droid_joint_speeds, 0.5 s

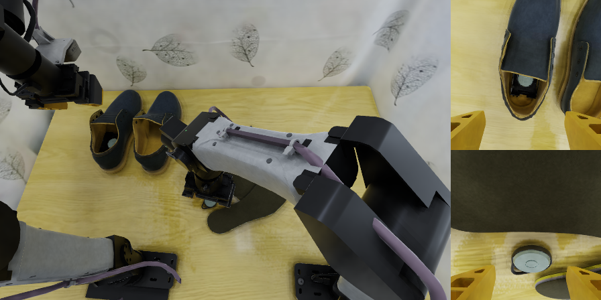R joints 55 114 76 -58 -12 65, 163 69 24, -23 6 -97, -18 -98 -2, 54. L joints 20 94 91 -77 0 10, 309 341 198, 18 6 -98, 17 -98 -3, 60. Camera 54 1 562, 41 6 -91, 7 -100 -4

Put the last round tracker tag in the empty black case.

[0.00, 0.00, 0.00, 0.00, 0.01, 0.00, 0.43, 0.00, 0.00, 0.00, 0.00, 0.00, 0.00, 0.37]
